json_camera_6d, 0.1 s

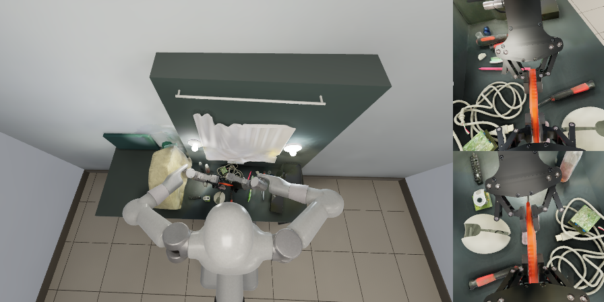R 30 232 1237, -61 17 77, 25 -88 39, 11. L -27 220 1245, 81 32 48, -20 94 -28, 9. Camera 1332, -1 -41 -91
{"right": {"position": [0.030, 0.232, 1.237], "rotation": [-0.748, -0.435, -0.501, 0.250, -0.884, 0.395], "gripper": 0.011}, "left": {"position": [-0.027, 0.220, 1.245], "rotation": [0.545, -0.132, -0.828, -0.203, 0.938, -0.283], "gripper": 0.009}}

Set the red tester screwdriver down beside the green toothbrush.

{"right": {"position": [0.030, 0.232, 1.237], "rotation": [-0.748, -0.436, -0.500, 0.251, -0.884, 0.394], "gripper": 0.000}, "left": {"position": [-0.028, 0.219, 1.244], "rotation": [0.544, -0.132, -0.828, -0.203, 0.938, -0.283], "gripper": 0.049}}
